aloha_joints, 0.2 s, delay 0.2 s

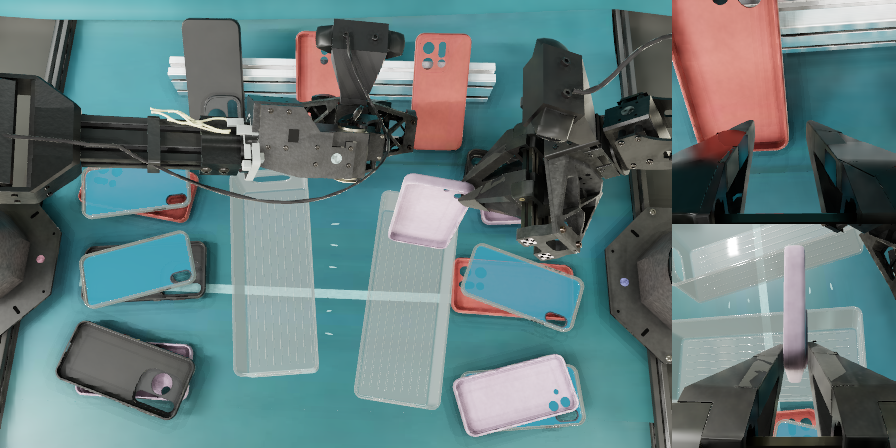R joints -16 -35 43 24 39 -18, 42 -147 238, -4 73 -68, 97 -12 -19, 11. L joints 8 32 -13 39 71 -92, 191 -19 95, 60 2 -80, -4 -100 -6, 28. Camera -158 -31 790, 28 3 -96, 4 -100 -2
[0.144, 0.567, -0.231, 0.677, 1.242, -1.598, 0.41, -0.277, -0.612, 0.754, 0.420, 0.677, -0.309, 0.16]

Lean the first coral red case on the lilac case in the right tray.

[0.157, 0.551, -0.257, 0.675, 1.250, -1.608, 0.41, -0.286, -0.591, 0.762, 0.426, 0.672, -0.310, 0.00]
